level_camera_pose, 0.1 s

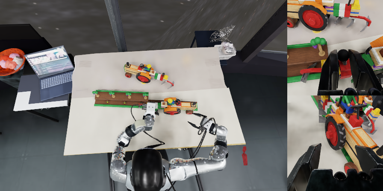R 277 882 202, -78 34 52, 47 -23 85, 54. L 39 888 303, 16 42 89, 98 1 -18, 17. Camera 1031, -2 93 37, 100 2 0
R569721300422534552547477585054 L510722326516542589598501482017

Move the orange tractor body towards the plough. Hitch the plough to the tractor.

R569721300422534552547477585055 L510722326516542589598501482033
